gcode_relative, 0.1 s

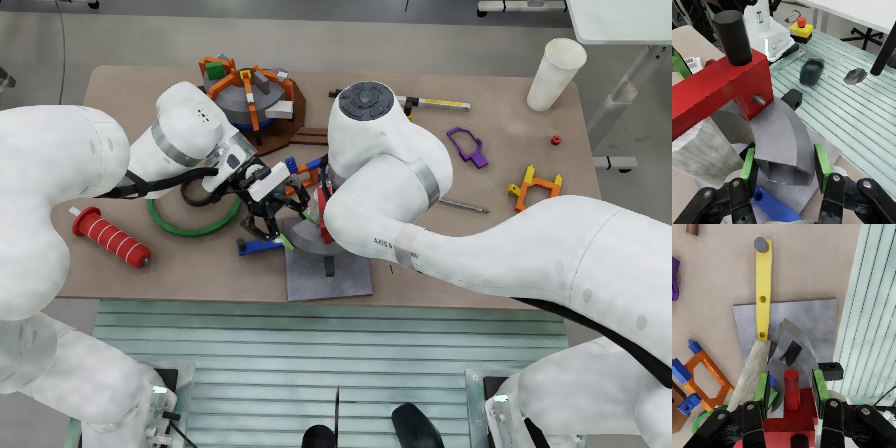R 273 -29 174, 0 1 -100, -99 -11 0, 40. L 271 63 112, -55 -67 -50, -77 64 0, 58. Camera -150 0 1036, 44 0 -90, 2 -100 1

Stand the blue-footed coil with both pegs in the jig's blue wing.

T1 G91 G1 X0.4 Y-0.4 Z5.9 A0.0 B0.0 C0.0 S40.4
T2 G91 G1 X5.4 Y5.8 Z4.6 A0.0 B0.0 C0.0 S58.7
